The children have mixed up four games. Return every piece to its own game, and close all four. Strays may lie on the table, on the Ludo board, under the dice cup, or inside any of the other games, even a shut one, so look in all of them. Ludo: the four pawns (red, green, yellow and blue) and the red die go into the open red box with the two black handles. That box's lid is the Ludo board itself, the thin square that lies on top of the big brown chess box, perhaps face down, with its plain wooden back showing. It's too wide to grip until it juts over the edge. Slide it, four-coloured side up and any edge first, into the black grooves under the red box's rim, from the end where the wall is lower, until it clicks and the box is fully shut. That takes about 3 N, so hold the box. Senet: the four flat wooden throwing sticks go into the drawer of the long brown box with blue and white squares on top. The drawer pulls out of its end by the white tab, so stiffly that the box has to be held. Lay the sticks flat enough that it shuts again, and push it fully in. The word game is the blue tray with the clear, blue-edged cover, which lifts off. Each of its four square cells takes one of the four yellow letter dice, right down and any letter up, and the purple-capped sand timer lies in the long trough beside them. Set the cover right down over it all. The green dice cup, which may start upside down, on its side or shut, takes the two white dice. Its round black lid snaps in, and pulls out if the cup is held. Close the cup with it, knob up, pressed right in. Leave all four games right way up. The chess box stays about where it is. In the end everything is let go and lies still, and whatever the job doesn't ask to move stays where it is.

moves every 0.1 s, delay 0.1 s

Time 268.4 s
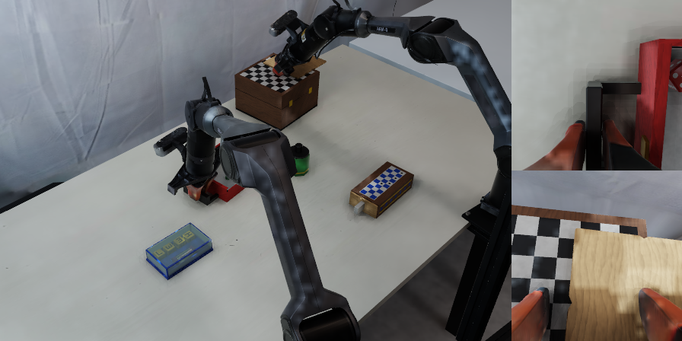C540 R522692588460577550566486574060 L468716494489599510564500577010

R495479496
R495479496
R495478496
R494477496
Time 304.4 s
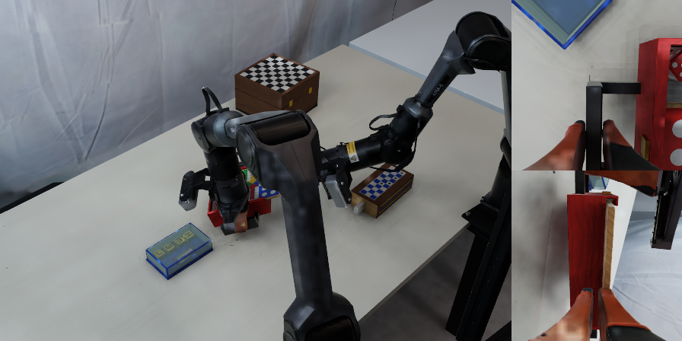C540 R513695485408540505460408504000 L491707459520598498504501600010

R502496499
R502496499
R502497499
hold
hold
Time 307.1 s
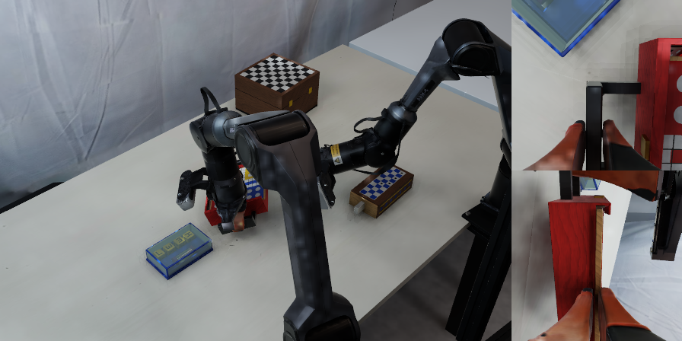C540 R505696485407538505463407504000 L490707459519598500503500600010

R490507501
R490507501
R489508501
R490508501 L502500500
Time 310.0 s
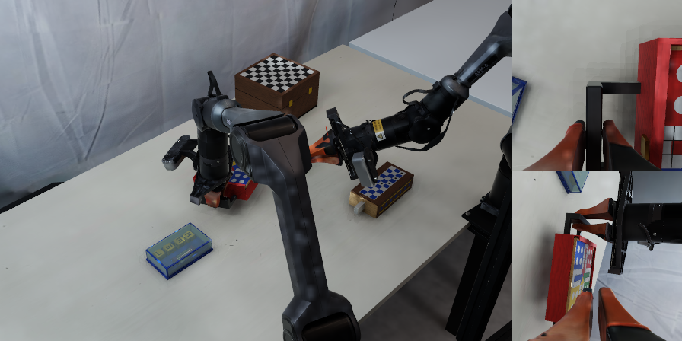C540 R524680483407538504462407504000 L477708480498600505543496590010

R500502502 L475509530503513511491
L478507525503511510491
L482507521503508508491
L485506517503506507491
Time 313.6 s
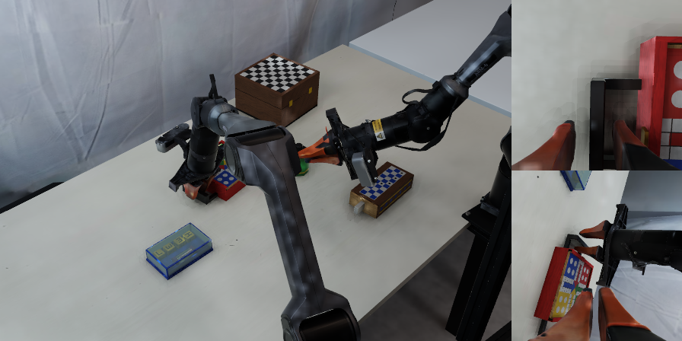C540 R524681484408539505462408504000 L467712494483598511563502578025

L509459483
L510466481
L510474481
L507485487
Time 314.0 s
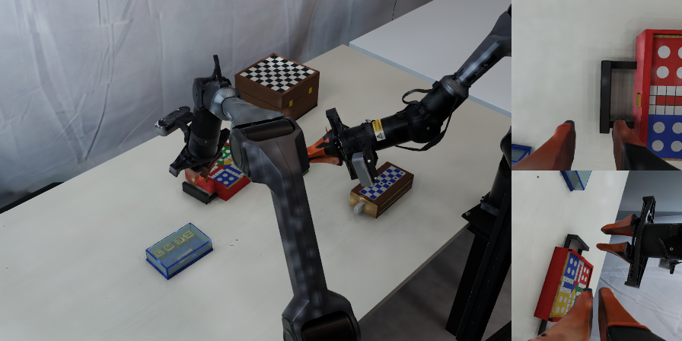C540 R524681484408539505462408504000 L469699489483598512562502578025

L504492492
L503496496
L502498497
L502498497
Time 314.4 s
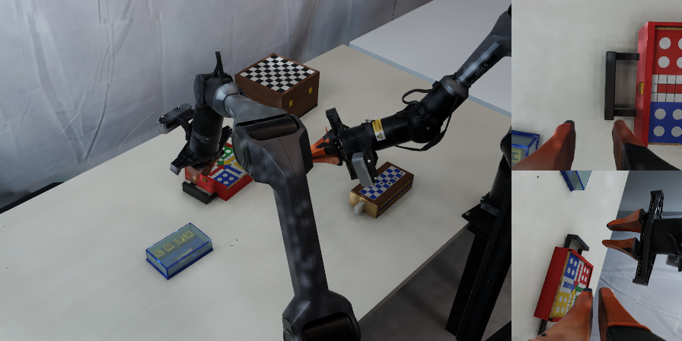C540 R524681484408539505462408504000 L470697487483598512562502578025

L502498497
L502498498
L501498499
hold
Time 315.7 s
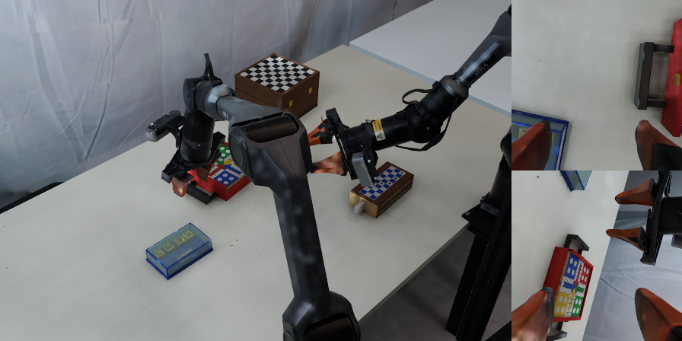C540 R524681484408539505462408504056 L465695477484598508558503582060

L482497465498491499500
L483497468498492499500
L482497470498492499500
L485497475499493499500
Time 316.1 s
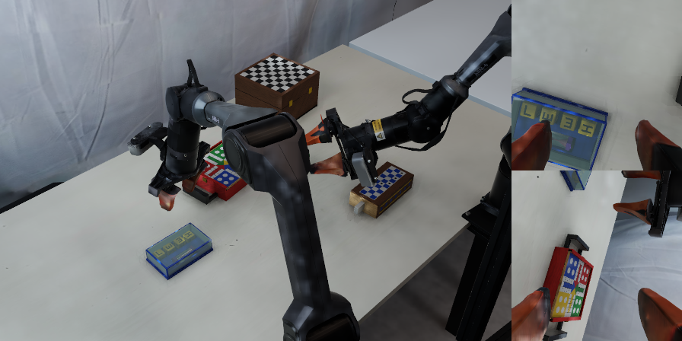C540 R524681484408539505462408504059 L460694466485599504550504586060

L487498478499494499500
L490498481499495499500
L492499485499496500500
L494500488499497500500
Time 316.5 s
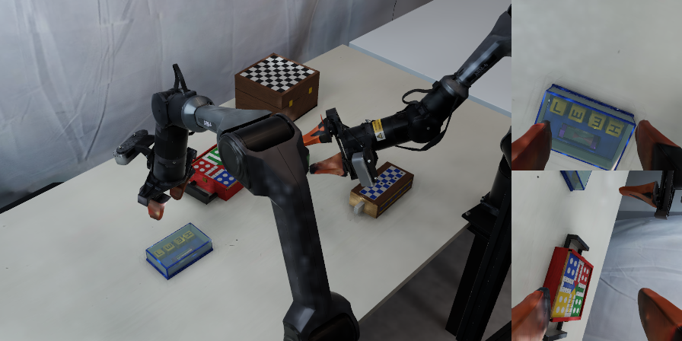C540 R524681484408539505462408504059 L456693459485599502544504590060

L494500490500497500500
L494500491500497500500
L494499491
L494499491500497500500
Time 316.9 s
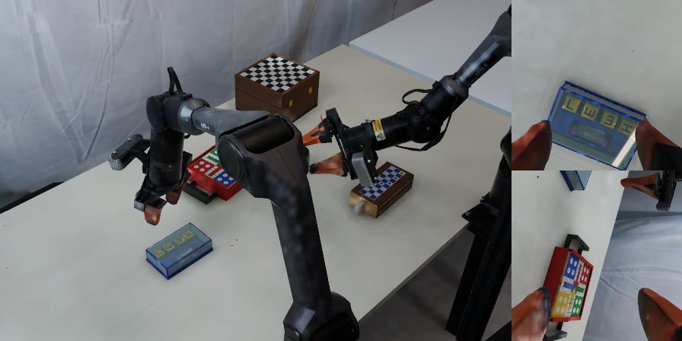C540 R524681484408539505462408504059 L454693456486599501542505591060

L494499492
L496500495
L497500498
L498501499
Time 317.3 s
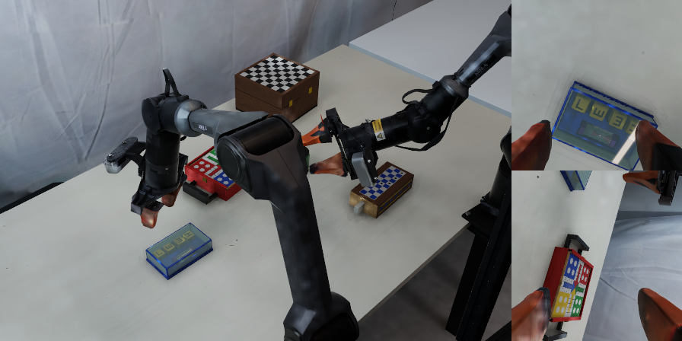C540 R524681484408539505462408504059 L453692454486599501540505592060

hold
hold
hold
hold
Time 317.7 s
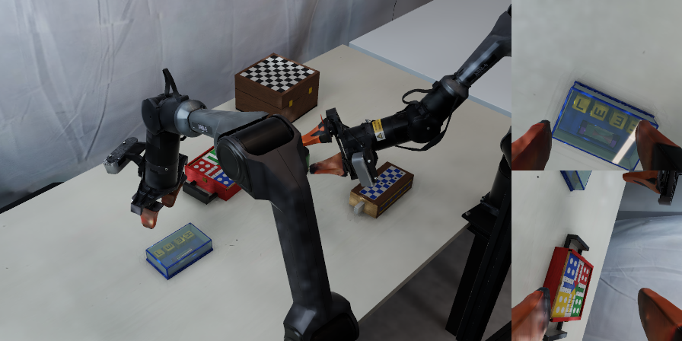C540 R524681484408539505462408504059 L453692454486599501540505592060

hold
hold
hold
hold
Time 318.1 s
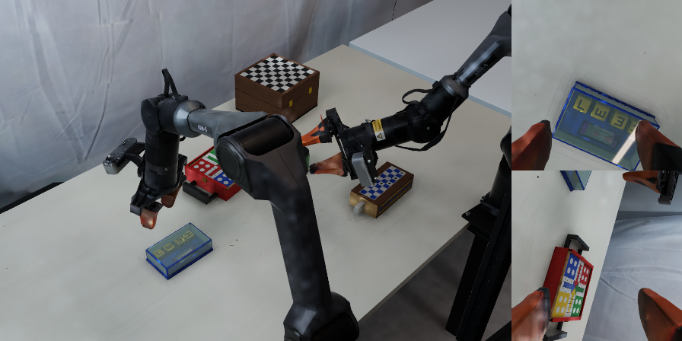C540 R524681484408539505462408504059 L453692454486599501540505592060

hold
hold
hold
hold
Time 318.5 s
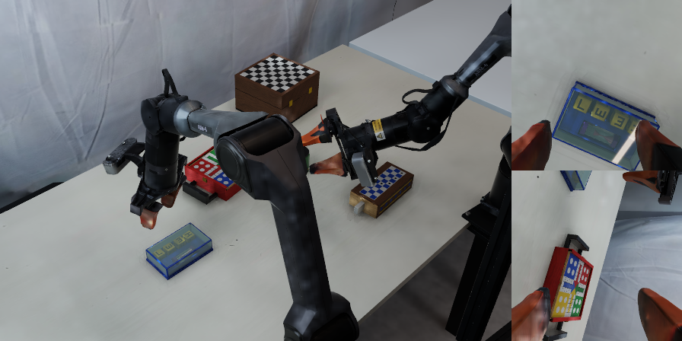C540 R524681484408539505462408504059 L453692454486599501540505592060

done
